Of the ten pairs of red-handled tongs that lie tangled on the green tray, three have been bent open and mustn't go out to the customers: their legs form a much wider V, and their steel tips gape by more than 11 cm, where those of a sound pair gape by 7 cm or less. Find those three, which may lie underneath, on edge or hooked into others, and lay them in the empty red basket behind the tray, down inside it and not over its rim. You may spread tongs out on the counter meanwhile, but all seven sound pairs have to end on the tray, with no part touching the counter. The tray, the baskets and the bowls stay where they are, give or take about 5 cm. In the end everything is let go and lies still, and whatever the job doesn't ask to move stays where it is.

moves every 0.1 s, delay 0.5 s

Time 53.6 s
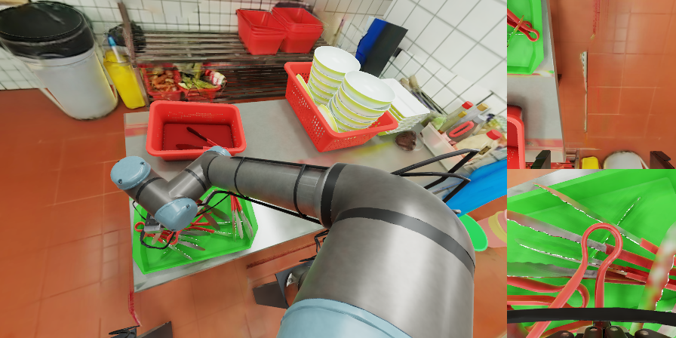C556 R465680307516599501402516494002 L391589291484588545406500466087

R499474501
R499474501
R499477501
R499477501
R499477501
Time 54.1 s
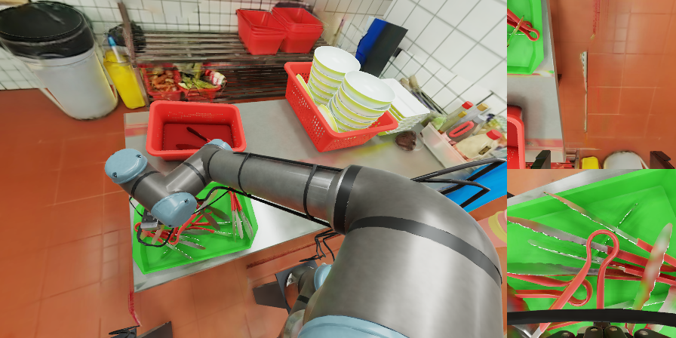C556 R464673308516599501402516494001 L391589291484588545406500466087

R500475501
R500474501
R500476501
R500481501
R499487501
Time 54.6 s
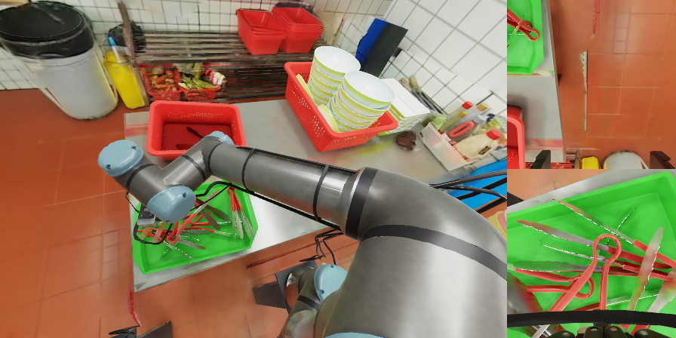C556 R464667308516599501402516494001 L391589291484588545406500466087

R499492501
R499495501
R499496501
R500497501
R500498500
